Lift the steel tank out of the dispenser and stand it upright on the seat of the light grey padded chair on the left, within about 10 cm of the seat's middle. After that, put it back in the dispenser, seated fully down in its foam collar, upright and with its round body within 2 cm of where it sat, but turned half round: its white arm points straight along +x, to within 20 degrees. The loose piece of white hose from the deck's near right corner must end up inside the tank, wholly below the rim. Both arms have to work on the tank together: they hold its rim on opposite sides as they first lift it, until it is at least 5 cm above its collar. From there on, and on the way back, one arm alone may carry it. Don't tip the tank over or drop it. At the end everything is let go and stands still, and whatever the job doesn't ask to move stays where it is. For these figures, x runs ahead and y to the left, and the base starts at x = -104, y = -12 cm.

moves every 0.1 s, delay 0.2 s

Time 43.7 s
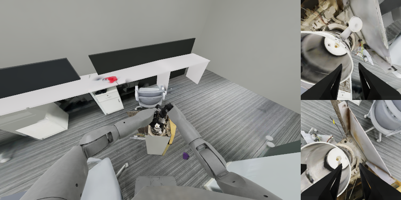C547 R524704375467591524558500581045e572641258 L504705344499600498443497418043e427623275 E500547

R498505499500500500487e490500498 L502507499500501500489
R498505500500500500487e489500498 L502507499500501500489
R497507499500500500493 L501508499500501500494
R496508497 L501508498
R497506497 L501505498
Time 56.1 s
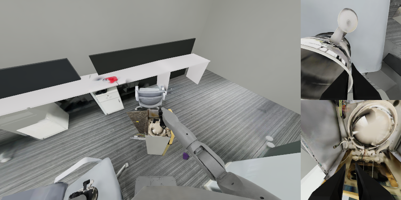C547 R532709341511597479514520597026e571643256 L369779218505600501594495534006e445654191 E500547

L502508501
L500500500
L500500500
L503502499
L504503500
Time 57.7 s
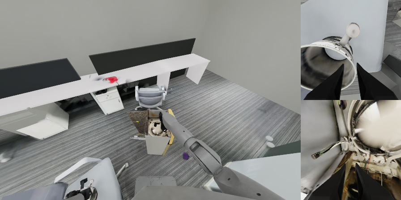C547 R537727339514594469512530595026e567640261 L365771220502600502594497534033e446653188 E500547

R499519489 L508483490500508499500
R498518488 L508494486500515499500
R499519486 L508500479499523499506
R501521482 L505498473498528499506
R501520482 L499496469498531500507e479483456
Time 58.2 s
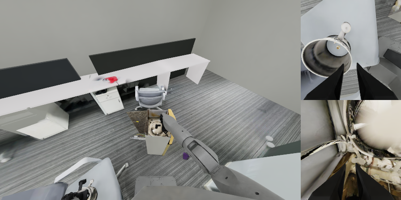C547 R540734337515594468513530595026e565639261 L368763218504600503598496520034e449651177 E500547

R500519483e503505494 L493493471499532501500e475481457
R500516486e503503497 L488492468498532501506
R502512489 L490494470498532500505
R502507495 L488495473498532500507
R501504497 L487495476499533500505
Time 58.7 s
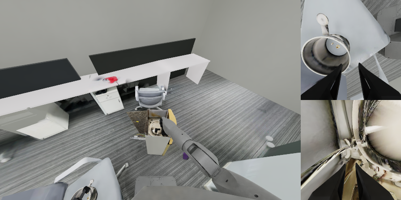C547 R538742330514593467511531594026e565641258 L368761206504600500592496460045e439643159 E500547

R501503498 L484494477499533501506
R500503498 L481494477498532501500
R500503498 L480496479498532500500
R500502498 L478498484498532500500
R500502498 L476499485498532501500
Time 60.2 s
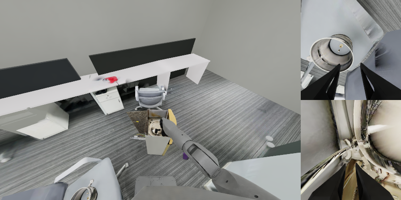C547 R539743329514593467512532594026e565642258 L344758197500600497447498415053e394617154 E500547

Re503499504 L492500502500503501500
R502501502 L496501498
R500500503 L499502497
R498500502 L499502497
L499503497
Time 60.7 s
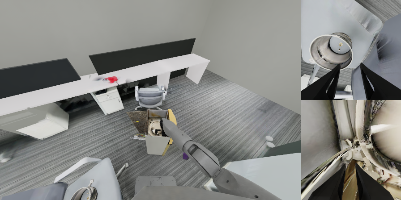C547 R539744328514593466512532594026e566642258 L341757199500600498439498420053e389615158 E500547

L499502498
L500502498
L501502499
hold
hold
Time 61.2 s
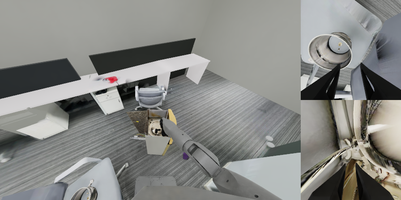C547 R539743329514593467512532594026e566641258 L341757198500600498440498420053e389615158 E500547

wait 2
R500504498
R500506497
R500506496
R499507495499499500500
R499508494
R499508494
R497507494
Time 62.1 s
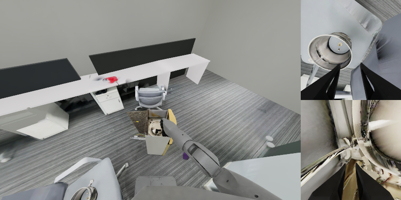C547 R541745329515593467513531594026e566641258 L341757198500600498440498420053e390615158 E500547

R495507494
R497507494
R498509493
R498510493
R499509493
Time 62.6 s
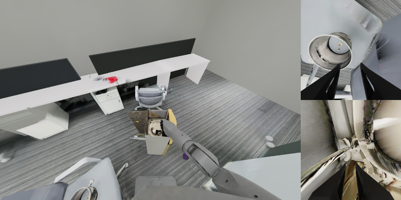C547 R540747328515593468512531594026e565641258 L341757198500600498440498420053e390615158 E500547

R499508494
R500507495
R500507495
R500506496
R500506495
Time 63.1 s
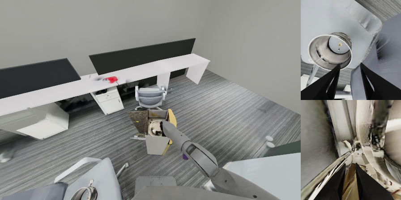C547 R540750326515593467512531594026e563641258 L341757198500600498440498420053e390615158 E500547

R500507495
R501507494
R501508493
R501508493
R501508493
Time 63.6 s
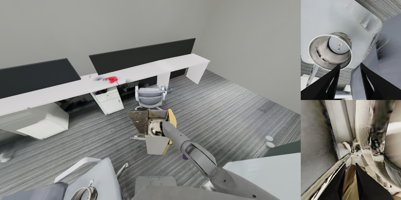C547 R539751327515594468511530595026e562641258 L341757198500600498440498420053e390615158 E500547

R501508492
R501509492
R500500500500500500500
R500500500
R499501499
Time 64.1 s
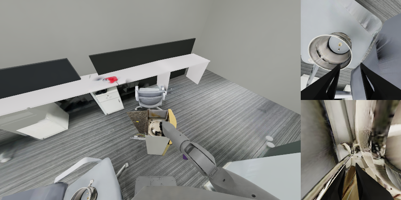C547 R539751326515593468512531594026e561641259 L341757198500600498440498420053e390615158 E500547

R499502498
R499502498
R500502497
R500504493 L499511501
R500506491498500501500 L499520501
R501507491498500500495 L499531503500500501500
R502506495499500500495 L499535506
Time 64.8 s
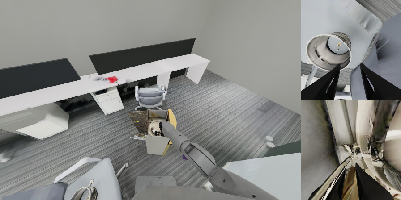C547 R537751326514594468511531595026e561641258 L340761197499600497440497420053e391618161 E500547

R502505496499500500494 L499526507
R503505496499500500493 L498525507501499500493
R503506495500500499494 L498525505501499500493
R502506497 L496520501
R501505497 L501518505500499500486
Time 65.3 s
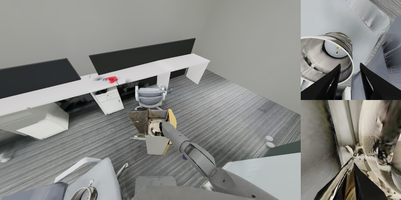C547 R538752325514593466511532594016e561641258 L340772198499600497440497420048e395627171 E500547

R501505497 L501518506501500500486
R502505497500500500495 L498512501500500501460
R502505497500499500495 L500506504501499500469
R502505497500499500495 L500502503501500500483
R502505497500500500505 L500501503501500499495
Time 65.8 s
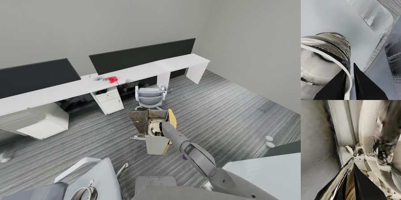C547 R537752325514593466512532594015e561641258 L340780198498600496439495421005e399635184 E500547

R501505497 L500500502500500500495
R502505497 L499500503501500500495
R502504498 L500495501
R502503498 L501490501
R502497501 L501485500
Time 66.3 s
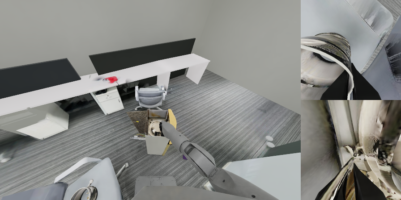C547 R537752325514593466512532594014e561641258 L340780198497600496440495420005e399634182 E500547

R503492503 L495479497
R505487507500499500505 L492473497
R505483510 L493470498
R505480515 L495469498
R504479517 L497469497
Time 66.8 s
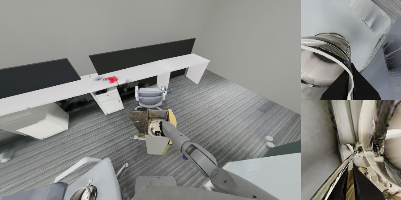C547 R538747326513593466511533594012e563641258 L341771198498600498440497420005e394626169 E500547

R502476522 L497469497e481469478
R499473525 L497469498e481469481
R494472525 L495469499
R491471525e503489519 L494470501
R487472523e501488519 L497474500
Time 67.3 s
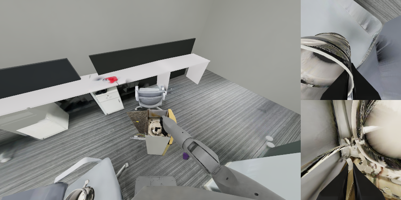C547 R538738333513593465511533594012e566639261 L342758197499600497440497420005e388614158 E500547

R485471523 L499478500
R488475520 L499482500
R489480516 L499485500
R494490508 L499491501
R497497503 L499496502
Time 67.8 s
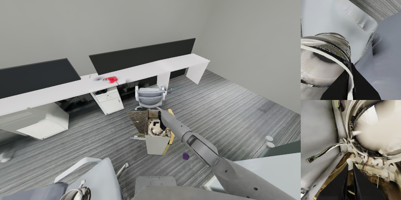C547 R534725343514593466511532594012e566634269 L340747197497600497440496420005e385605152 E500547

R498500500 L498499502
L498499503
L498499503
L499499502
hold
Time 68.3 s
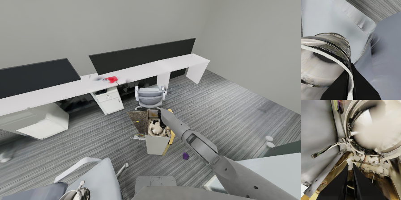C547 R533723344514593467511532594012e565633270 L340746196498600497440496420005e384603151 E500547

hold
hold
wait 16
R496494504 L506495511499498500495
R493487508 L512488522499497500495
R491479512503501501500 L523479539502496499495
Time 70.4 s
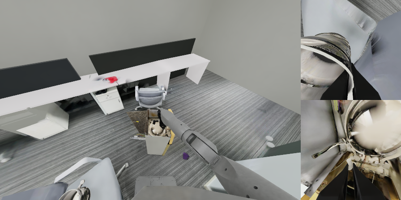C547 R533723344514593466511533594012e566633270 L340745197497600495441494420005e384603151 E500547

R491471517506501503500 L530475547502495498495
R496472514510503507500 L534473550502494498495e515511490
R502477509514504510500e541512482 L534473548501494499495e518517492
R512483503515506510500e547516474 L534474549502493499495
R516487498514505509500 L537475550502494498495
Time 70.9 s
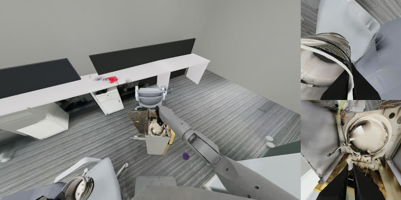C547 R524709351503598479511521597012e571635267 L350731218496600494448493415005e386604149 E500547

R510485497514505510500 L534473552502494499495
R505480499514505511500 L531470556502494500495e516527509
R505473500511506512500 L533470558503494500495e519532512
R507468499507508513500 L537472558504493499495
R512465501505509513500 L543475554503493498495
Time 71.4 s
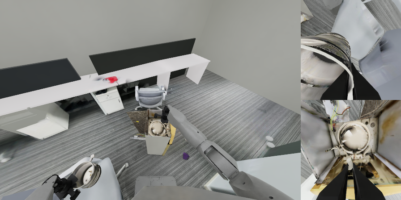C547 R530700351488599501518501598012e586641255 L363718238497600492457492410005e391611151 E500547

R516465502504510513500 L540475552502494499495
R525475503504511512500 L538474555503497500495
R529483503504511511500e502511475 L539474557503500500495e504524532
R535499502503509509500e499511475 L541475556e501522536
R536510501502508507500 L541475555
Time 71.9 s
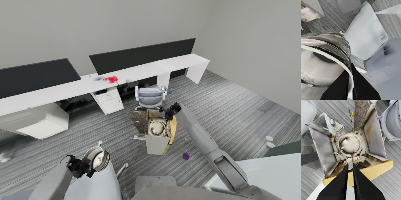C547 R536683354466593514535499594012e591645245 L382707260499600493466493406005e396623161 E500547

R534515502502507506500 L541475554503500500495
R532515501502506506500 L541475554503500500495e492511544
R529513502501506504500 L543476553503500500495e489508547
R525511503501505503500 L542474552503501500495
R512506502501502502500 L540473553503500501495
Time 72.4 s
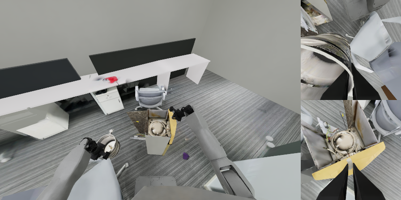C547 R556686356459588524549500587012e593648236 L406697284501600493466493406005e396631181 E500547

R504503500 L544475555504500500495e498508556
Re494503499 L550476555503500500495e496504561
Re493503499 L551475556e498503566
R498501500 L549472559e505504570
L551468566503500501495e510503576
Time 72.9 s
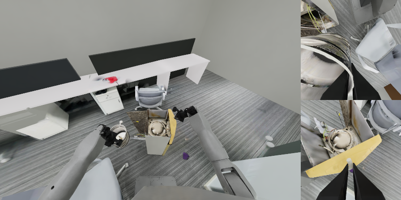C547 R559688356457587526551500586012e593648235 L425690301501600492465493407005e396634201 E500547

R502500501 L559466569503500501495e516502582
L565466572e521501587
L573465572e527499590
L582465574e533497594
L591466571e539495594
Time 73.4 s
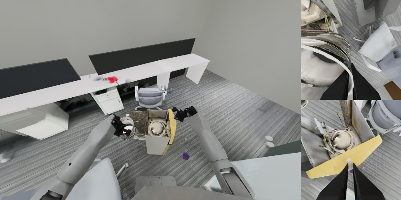C547 R558688356457587525551500586012e591648235 L439683317498600493465493406005e398635222 E500547

L598467568503500500495e542491595
Re493503500 L606470560503500500495e546490591
Re492503499 L613473553503500500495e551489588
R498501500 L618477543503501500495e554489582
R499503499 L620480535503501500495e557488576
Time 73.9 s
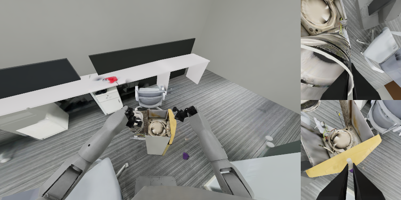C547 R560687357458587526551499586012e591649235 L461679332498600493466493406005e408634243 E500547

R500503499 L618488527503501500495e559489567
R501502499 L613496521503501500495e560490558
L590511516503501500495e551494542
L563523512503501499495e539499525
L529532507
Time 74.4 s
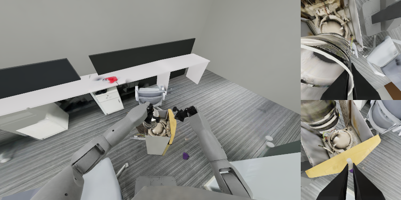C547 R559687356458587526551499586012e590649235 L501680339498600494465493406005e424632262 E500547

L505539504
L498542503
L501542500e506504498
Re494502500 L507533498e505501502
Re493503500 L509520502
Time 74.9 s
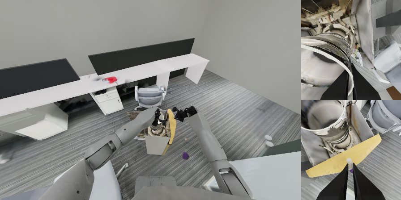C547 R559688356457587525551500586012e589649235 L505700340497600495467495406005e434634264 E500547

L507506506
L505498509503501500495
L505495505
L506495504
L506495505
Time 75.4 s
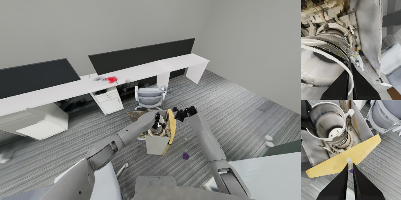C547 R559687356457587526551500586012e588649235 L507707338498600494467493406005e435634264 E500547

L506495505
L506496504
L503498502
hold
hold
hold
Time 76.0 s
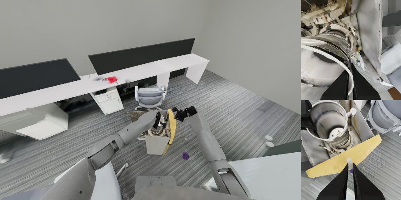C547 R559688356457587526551500586012e588649235 L508705340498600495466495406005e436634265 E500547

hold
L500504500
L500507499
L501509499
L501510498
L502510497501500500495
L502509498
L501509498
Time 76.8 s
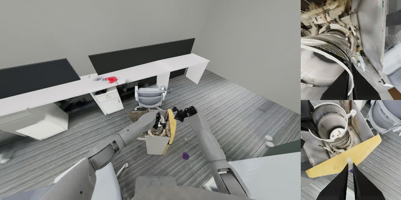C547 R559688356457587526551500586012e588649235 L508708340498600496466496406005e436635264 E500547

L501509498e500500502
L501508499e499499503
L500505500
L498503502
L497504504
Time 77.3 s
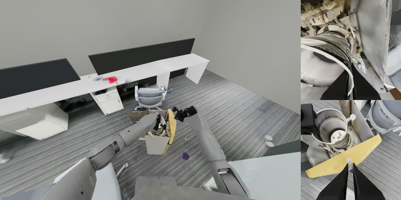C547 R559688356457587526551500586012e588649235 L510711338498600496465496407005e437635264 E500547

L498505502
L499506501
L500505501
L502505500
L501505499
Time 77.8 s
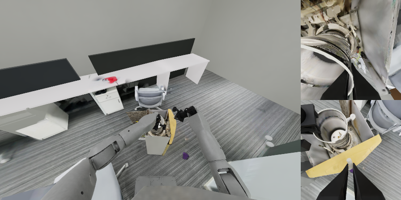C547 R559688356457587526551500586012e588649235 L508713339498600496466496406005e437635264 E500547

L501506499
L501507499
L500509499
L500510498
L500510497
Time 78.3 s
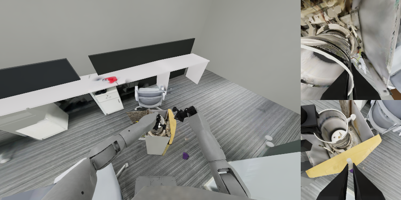C547 R559688356457587526551500586012e588649235 L509713340498600497466496406005e438635264 E500547

L500510497
L500512497
L500512497
L500500500
L500500500
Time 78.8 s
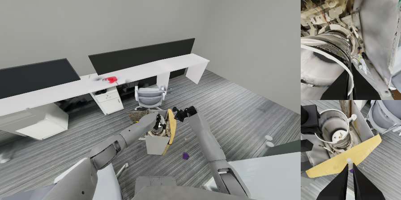C547 R559688356457587526551500586012e588649235 L510713341499600497466497406005e438635264 E500547

L498504498
L498505497
L498505497
L498506497
L498506497
L498506498499500500529
L499505498499500500529
L499503498499500500523
